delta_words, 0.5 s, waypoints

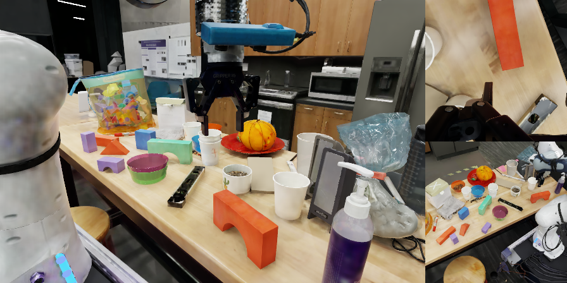R 18 129 442, 2 100 -5, -94 0 -34, 67. Camera 345, 0 32 95, 100 1 0

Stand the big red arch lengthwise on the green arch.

R right 38 down 89 near 48 tipaway 2 ccw 13 tipleft 1 close 1
